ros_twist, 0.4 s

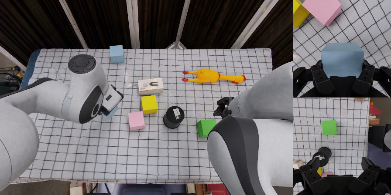R 330 -251 315, -1 1 -100, -100 2 1, 85. L 462 145 142, -1 3 -100, -79 61 2, 64. Camera 223 -22 838, 37 -1 -93, 0 -100 1

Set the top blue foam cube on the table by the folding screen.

right_twist: {linear: {x: 0.000, y: 0.000, z: 0.000}, angular: {x: 0.00, y: 0.00, z: 0.00}}
right_gripper: {position: 0.085}
left_twist: {linear: {x: -0.006, y: 0.104, z: -0.055}, angular: {x: -0.01, y: -0.01, z: 0.00}}
left_gripper: {position: 0.024}
